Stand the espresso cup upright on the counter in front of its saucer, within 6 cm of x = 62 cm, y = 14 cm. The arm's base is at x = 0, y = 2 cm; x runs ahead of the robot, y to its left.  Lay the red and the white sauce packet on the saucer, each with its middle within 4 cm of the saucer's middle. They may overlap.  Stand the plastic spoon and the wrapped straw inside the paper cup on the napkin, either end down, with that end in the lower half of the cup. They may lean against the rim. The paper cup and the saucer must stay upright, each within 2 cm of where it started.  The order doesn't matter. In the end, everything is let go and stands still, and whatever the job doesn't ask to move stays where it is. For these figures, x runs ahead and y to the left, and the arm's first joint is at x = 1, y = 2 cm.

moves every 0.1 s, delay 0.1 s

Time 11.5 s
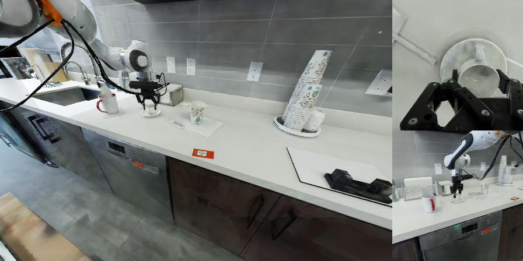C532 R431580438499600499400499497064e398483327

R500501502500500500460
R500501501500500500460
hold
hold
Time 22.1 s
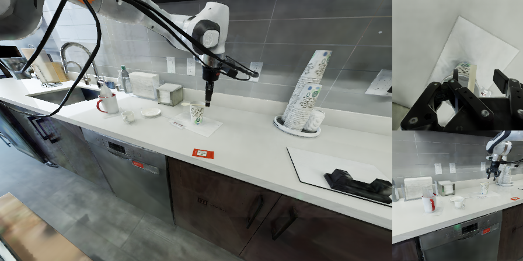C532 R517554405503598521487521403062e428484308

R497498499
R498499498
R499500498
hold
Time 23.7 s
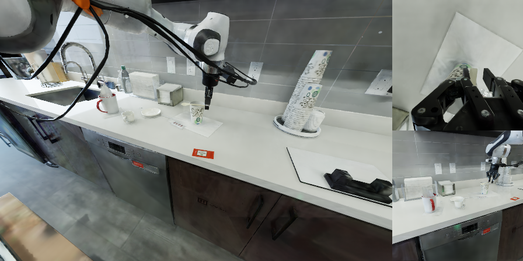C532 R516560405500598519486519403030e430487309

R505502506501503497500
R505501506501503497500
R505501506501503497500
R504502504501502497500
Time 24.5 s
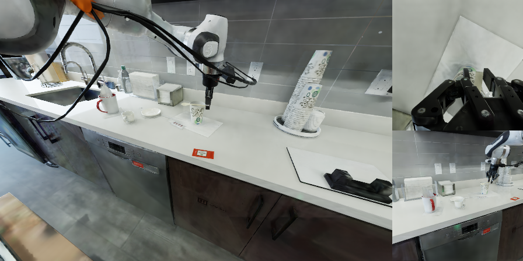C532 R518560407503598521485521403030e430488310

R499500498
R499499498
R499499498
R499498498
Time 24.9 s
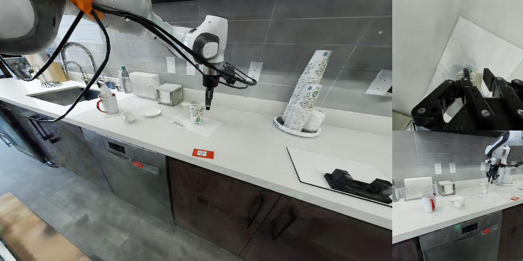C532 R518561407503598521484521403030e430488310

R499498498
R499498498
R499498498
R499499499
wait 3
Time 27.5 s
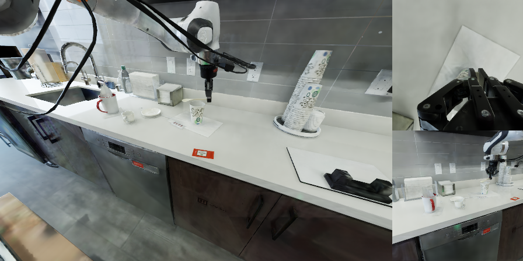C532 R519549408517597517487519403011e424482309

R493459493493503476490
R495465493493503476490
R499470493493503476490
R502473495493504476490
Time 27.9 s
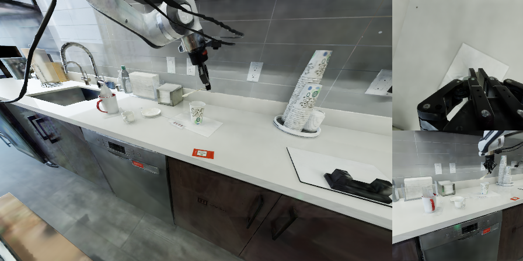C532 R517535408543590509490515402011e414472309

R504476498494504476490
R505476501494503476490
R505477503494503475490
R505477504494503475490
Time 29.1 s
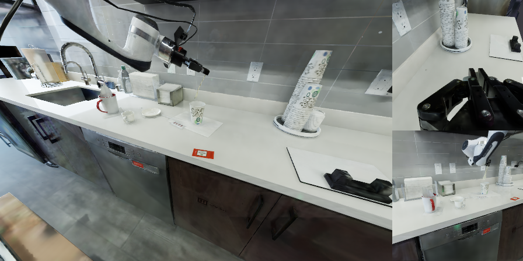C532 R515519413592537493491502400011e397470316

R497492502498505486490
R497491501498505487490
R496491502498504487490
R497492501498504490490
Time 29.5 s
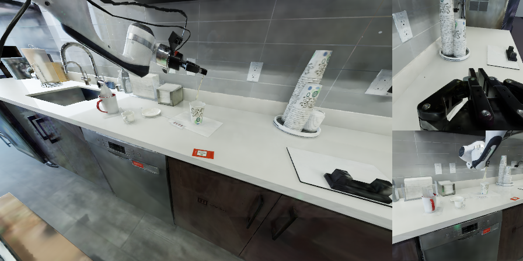C532 R512519414596527490490500400011e394471318

R499492501499504493490
R501492500500504495490
R503491499500503495490
R503491500501503495490
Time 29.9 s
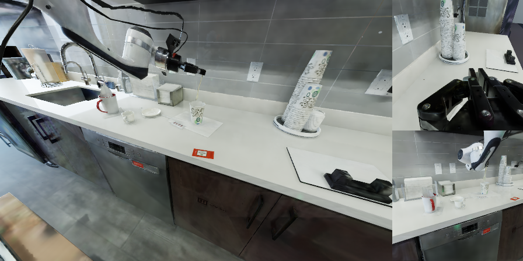C532 R511519414597523490490499401011e393472319

R502491500501503496490
R501493501500503497490
R501495503500502497490
R501497504
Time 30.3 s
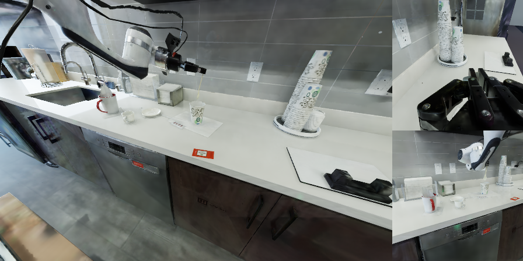C532 R512518413597520488488499401011e393472320

R502499503
R502499502
hold
hold
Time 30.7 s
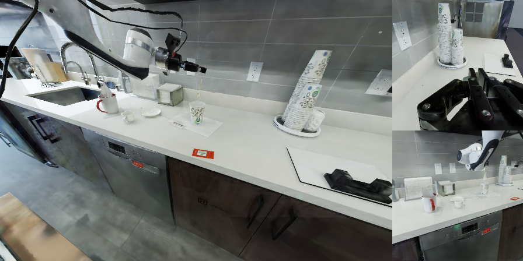C532 R512517414597518487487499401011e393474321

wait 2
R500501498
R500501498
R500501498
R500501498
R500501498
R499513499
R498525499
R496539499
R495549500
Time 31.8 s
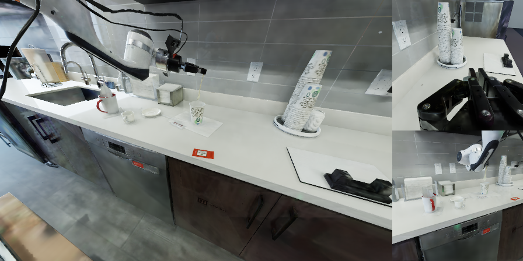C532 R512520414597519486486499401011e393475322

R494546502
R494543504
R494537504
R495532504
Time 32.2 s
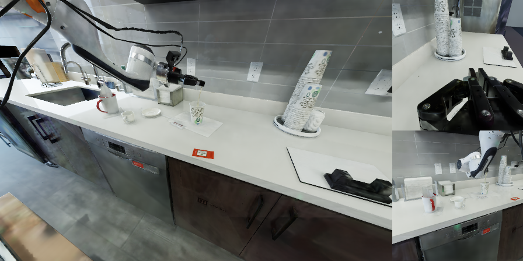C532 R511533413597519485485499401011e393479325

R495527504
R496520504
R496517504
R496514504
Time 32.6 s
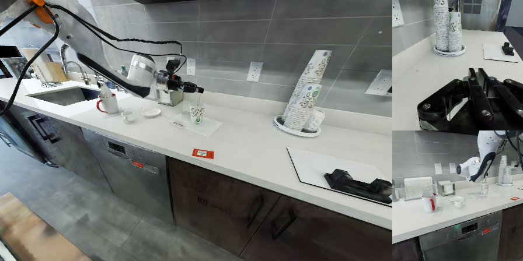C532 R510541413597519485485499401011e393481327

R496513504
R496513504
R496513504
R496514504
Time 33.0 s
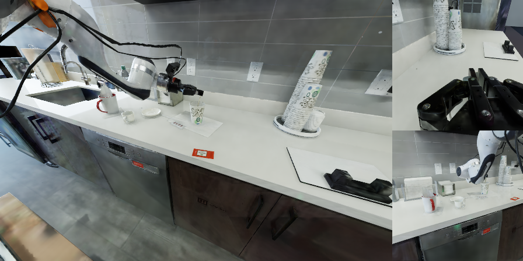C532 R510544413597518485485499401011e393483328

R496513504
R497510504
R497507504
R497505504
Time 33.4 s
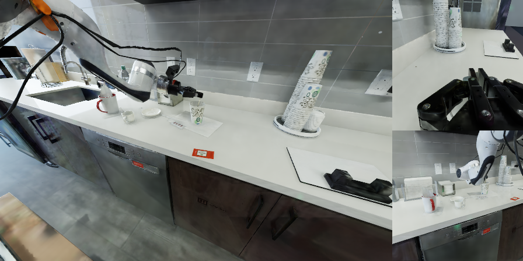C532 R510547413597518485485499401011e393484328

R497504505
R497503505
R498504504
R499503502
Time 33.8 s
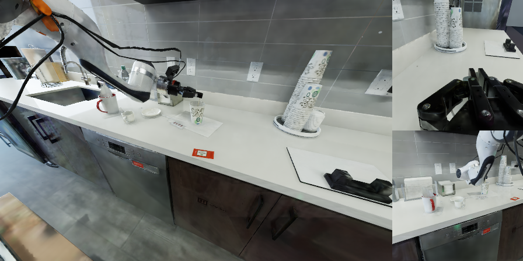C532 R509547414597518486486499401011e393484329

R499502501
hold
hold
hold
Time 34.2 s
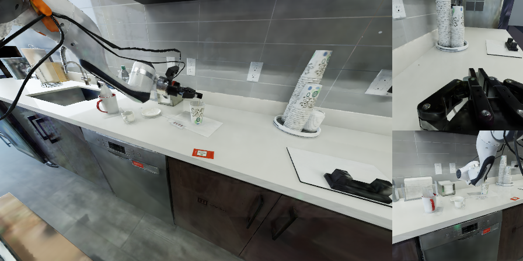C532 R509548414597519487487499401011e393484329

hold
R500499499500500501523
R500499499500500501523
R500499499500500500522
R499499499500500500514
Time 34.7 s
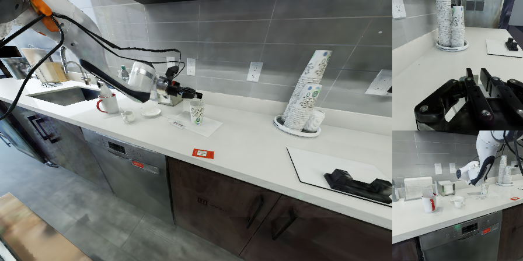C532 R509548414597519487487499401025e393484329

R486494500
R473489502
R459489504501502504538
R451491504502504507538
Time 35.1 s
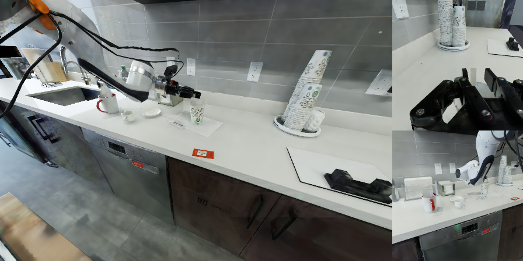C532 R506547416597519489488500401036e392483328

R451496500503506509535
R456506499504509515525
R462516498504511520516
R467522500505512523506
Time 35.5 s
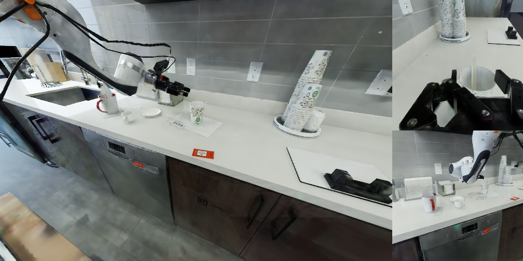C532 R492546420595530487485505401069e388479326

R470524504505512524500
R472526506506512525500
R473528508506512525500
R472529509506512526500
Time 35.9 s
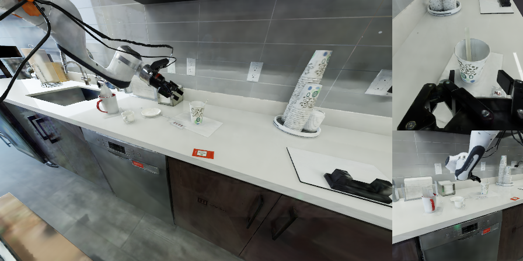C532 R481553421584552482474509404072e389479326

R472530511506511526500
R471532512506511526500
R471534513505511526500
R470535514505510526500
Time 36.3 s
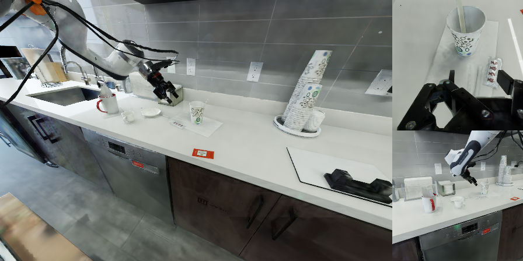C532 R472560424566573481462510408072e392480326

R470535515506510527500
R469535515506510527500
R469535514506510527500
R472537513505508525500
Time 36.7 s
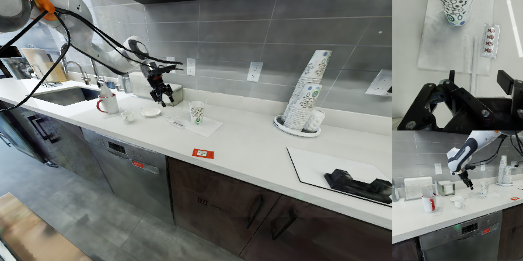C532 R463568427545588483451508413072e397483327

R475538511504507522500
R479536510503505519500
R483531510502504515500
R488528509502502511500
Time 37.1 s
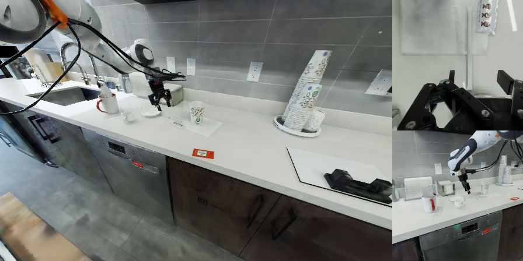C532 R456576429526595485443503418072e400486328

R492525509501501509500
R494523508501500507500
R496521508502500506500
R497520508502500506500
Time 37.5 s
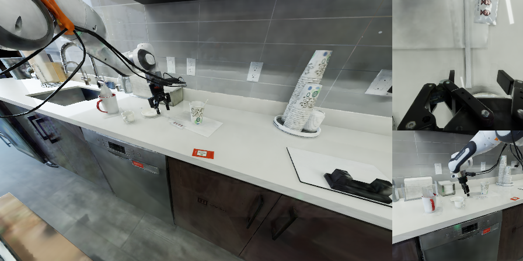C532 R454581430522597485441501419072e402488329

R497519507501500506500
R496520506501500505500
R496518507501500505500
R496516507501500505500
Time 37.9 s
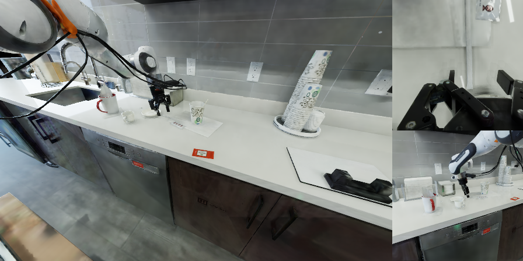C532 R454584430520597486441501419072e402489329

R497513506501500505500
R498511506501500505500
R498510507502500504500
R498510507501500504500
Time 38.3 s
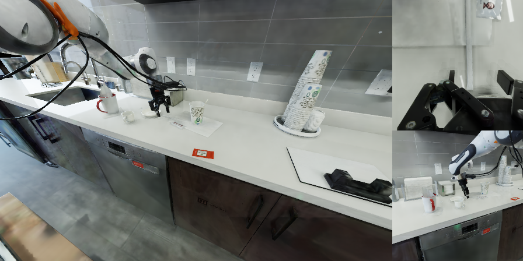C532 R453585430520597486441500419072e402490329

R499509505501499504500
R499506504
R500503502
hold
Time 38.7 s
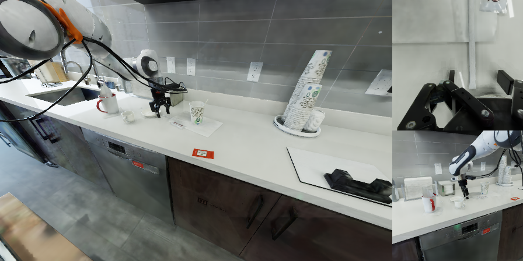C532 R453588431516598487441499419072e403492330

hold
R499498499
R499499498
R499499498
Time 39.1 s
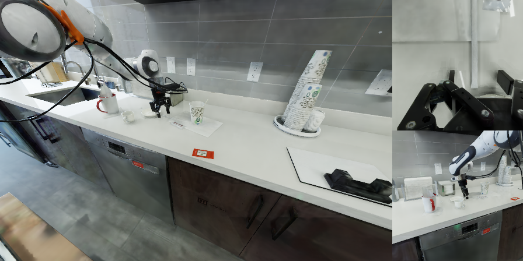C532 R453588432516598488441499419072e404493330

R499499498
R499499498
R499499498
R499499498
R499499498
R499499498499500499460
R499499498499500499460
R499499498499500499460
R499499498499500499460
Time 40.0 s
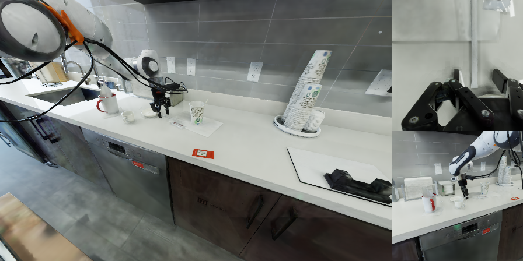C532 R453588432516598488442499419054e404493330

R500500497499500500460
R500502497499500500461
R500502497499500500471
R500503497499500500481
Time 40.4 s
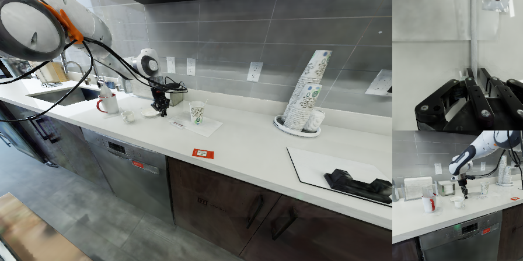C532 R453587432516598488442499419014e404492330

R500503498500500500491
R500503498500500499492
R500503498500500499492
R500503498
R500503498
R500503498
R501503499
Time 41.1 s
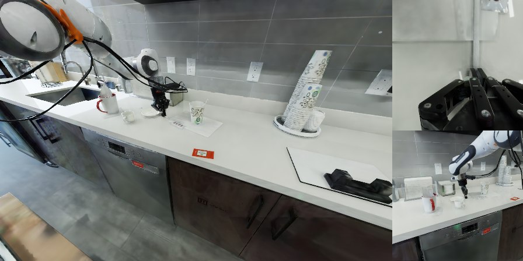C532 R453587432516598487442499419008e403492330

R501503499
R501503500
R501503500
R501503500
R501503500
R501503500
R501503500
R501503500
R501503500
R501503500
R501503500
R501503500
R501503500
R503489501502502500492
R504475503504504501492
R509453508510508503492
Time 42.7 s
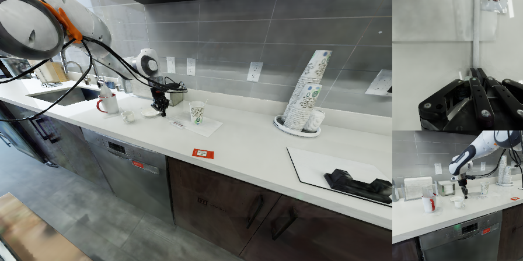C532 R453587431516598487442499419008e403491330

R513432513516512505492
R517418514520515507492
R519413513522516508492
R517417511523516509492
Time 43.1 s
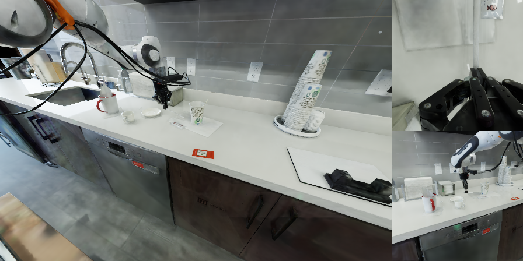C532 R457572434513599498433507426008e404485326

R514422510524516509492
R513429508523516509492
R512433506523516509492
R512437503523516509492
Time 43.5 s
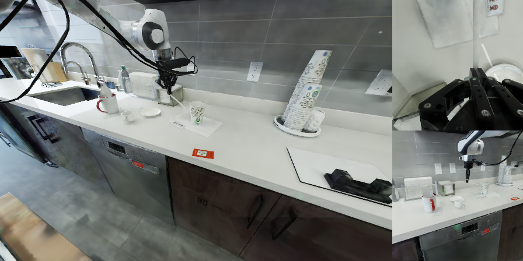C532 R464551437507598518422516440008e406475317

R512440501523517509492
R513444497523517509492
R513447495523516508492
R514452493523516508492
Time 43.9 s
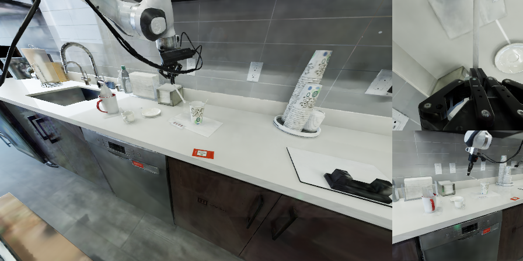C532 R469536437504592538412521458008e406467309

R515455491523516508492
R519459490523516508492
R523462490523515507492
R528465490523514506492
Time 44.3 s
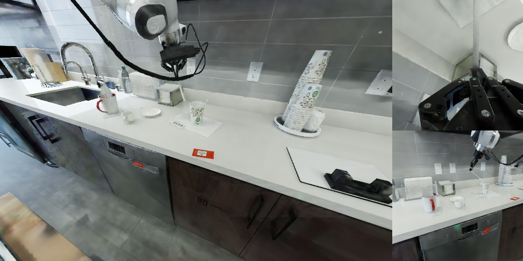C532 R475527435505582557404520479008e405461301

R531468490522514506492
R534470490522514505492
R534471490522514505492
R534473490523514505492
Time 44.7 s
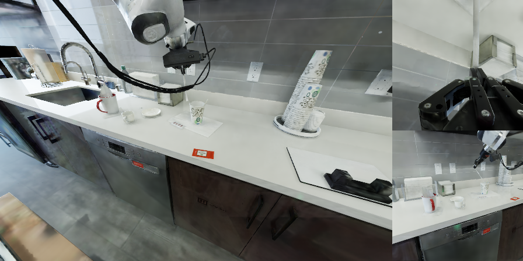C532 R486522430510569572401515500008e405459296

R532475490521513504492
R523478493516509502492
R519478495514508501492
R516478497513507501492
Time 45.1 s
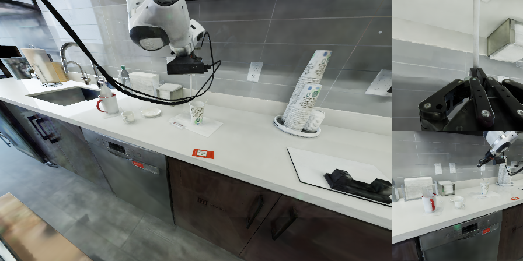C532 R495521426517556581402508516008e407458294

R515478498513507501492
R515478499512505500492
R513478500510504500492
R512478502509503499492
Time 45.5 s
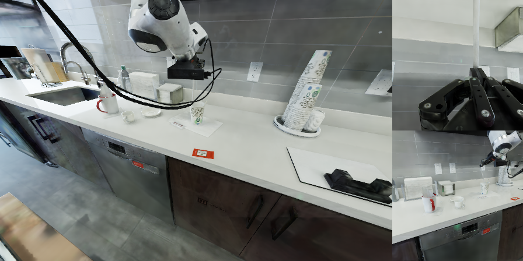C532 R499520423522549584403503524008e408458293

R511479503508503499492
R511479503509503499492
R512479503509503499492
R511479504508503499492
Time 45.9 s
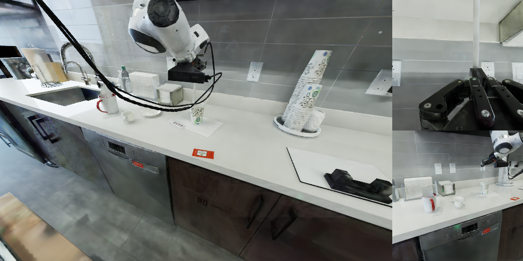C532 R501520422525545586404500528008e408458292

R510479505506502498492
R507479507505501498492
R506479509504500498492
R505479509504500498492
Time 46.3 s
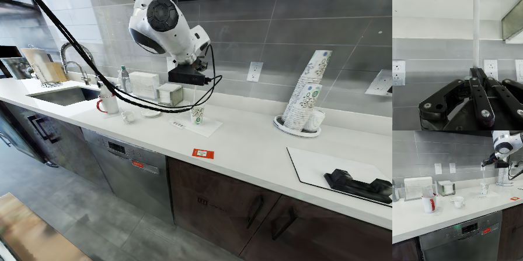C532 R502520421526543586405498530008e409458292

R506479509504500498492
R506481508504500498492
R506486506503500498492
R505493504
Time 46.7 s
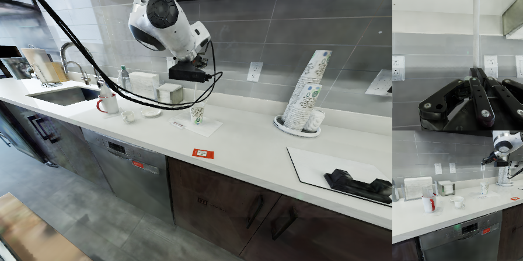C532 R503516422527541587405499530008e409458291

R503499503
R501502502
R500503502
R500502501
